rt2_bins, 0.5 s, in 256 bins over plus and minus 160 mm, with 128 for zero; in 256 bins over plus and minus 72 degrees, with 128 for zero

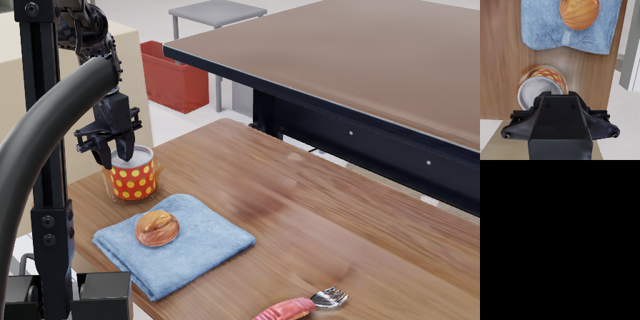R 225 244 72, 2 -1 -100, -100 2 -2, 24. Camera -120 -294 418, 65 57 -50, 66 -75 0

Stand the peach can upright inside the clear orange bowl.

0 116 116 166 128 127 129 142
